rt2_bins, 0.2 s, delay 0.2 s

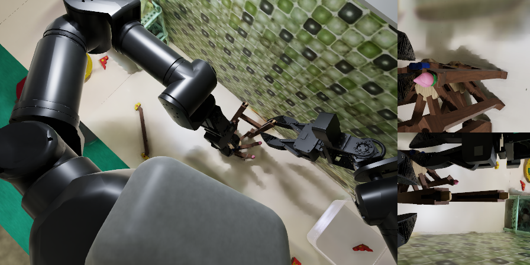R 383 -40 218, -9 70 -71, 99 13 0, 38. L 281 -16 124, 6 -51 -86, 99 14 -1, 15. Camera 160 37 851, 11 10 -99, 67 -74 0

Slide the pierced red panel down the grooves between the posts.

0 128 125 131 128 128 128 148 128 134 147 128 128 128 213
